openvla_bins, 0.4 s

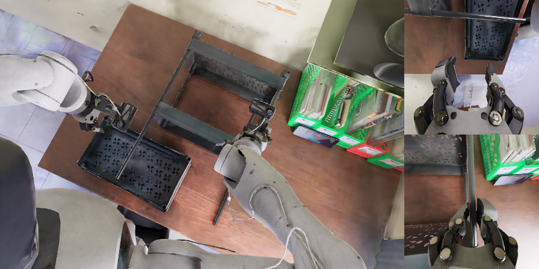R 192 -21 900, 42 -41 81, 87 42 -24, 13. L -273 -39 788, 13 27 96, -38 90 -20, 50. Camera 1070, 1 -22 -98

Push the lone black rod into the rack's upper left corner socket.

129 132 128 128 128 128 0 128 128 128 128 128 128 107
